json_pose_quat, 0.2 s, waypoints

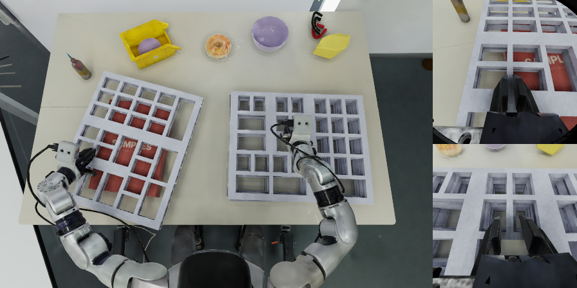R 422 -225 79, 78 0 -63, 0 -100 0, 29. L 337 392 84, 75 -23 -62, -28 -96 2, 8. Camera 149 2 880, 26 1 -97, 1 -100 -1
{"right": {"position": [0.422, -0.225, 0.079], "rotation": [0.003, -0.902, 0.000, -0.432], "gripper": 0.029}, "left": {"position": [0.337, 0.392, 0.084], "rotation": [0.069, 0.893, -0.123, 0.428], "gripper": 0.008}}

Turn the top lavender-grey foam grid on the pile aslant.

{"right": {"position": [0.427, -0.222, 0.080], "rotation": [-0.004, -0.903, 0.008, -0.430], "gripper": 0.012}, "left": {"position": [0.337, 0.391, 0.076], "rotation": [0.071, 0.891, -0.123, 0.430], "gripper": 0.000}}
